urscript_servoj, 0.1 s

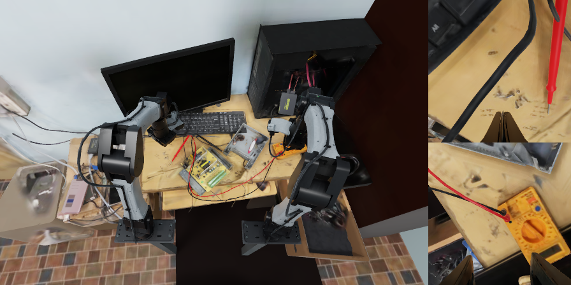R joints -15 92 82 -76 -5 -88, 291 -292 162, 8 7 -99, 96 -28 6, 44. L joints -7 108 78 -61 -1 31, 338 191 64, -1 3 -100, -61 -79 -1, 3. Camera -145 -8 893, 51 -1 -86, 1 -100 2
servoj([-0.2615, 1.6081, 1.4241, -1.3215, -0.0869, -1.5428]) # right
rq_move(140) # right
servoj([-0.1296, 1.8866, 1.3647, -1.0649, -0.0239, 0.5342]) # left
rq_move(247) # left

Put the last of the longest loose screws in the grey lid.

rq_move(141) # right
servoj([-0.1934, 1.8348, 1.4413, -1.1593, 0.0044, 0.4704]) # left
rq_move(255) # left
